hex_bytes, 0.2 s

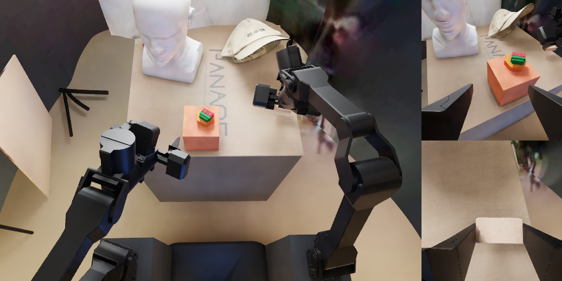R 213 739 448, 7 94 33, 98 0 -21, 48. L -114 604 286, 36 51 78, 91 -1 -41, 64. Camera 785, -1 91 41, 100 1 0

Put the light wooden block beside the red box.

7FD8347CC80A7F77CB7C17F27FF7E38247D67F3310
